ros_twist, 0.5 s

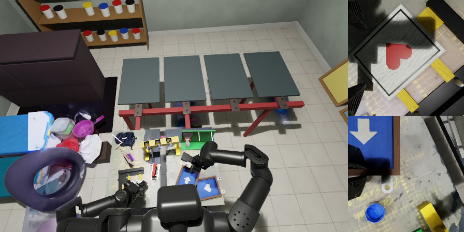R 317 -115 62, 1 22 -98, 91 -41 -8, 12. L 184 259 14, -1 -1 -100, 79 -61 0, 89. Camera 66 -2 1351, 48 0 -88, -4 -100 -2

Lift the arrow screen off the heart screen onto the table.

right_twist: {linear: {x: 0.078, y: 0.129, z: -0.041}, angular: {x: -0.15, y: -0.09, z: 0.73}}
right_gripper: {position: 0.000}
left_twist: {linear: {x: 0.000, y: 0.000, z: 0.000}, angular: {x: 0.00, y: 0.00, z: 0.00}}
left_gripper: {position: 0.089}
